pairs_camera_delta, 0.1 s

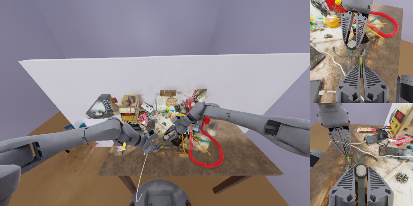R 97 271 694, -61 70 38, -14 -57 81, 49. L 21 331 631, 49 55 67, 45 50 -74, 8. Base. Camera 663, -2 -82 -58

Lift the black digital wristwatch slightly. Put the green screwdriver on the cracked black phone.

R: position x=+0 y=+0 z=+0 grip=-10 | L: position x=-4 y=-9 z=-4 rotation rx=+0.2 ry=+0.4 rz=+0.9 grip=-8 | base forward=+0 left=+0 turn_left=+0.0
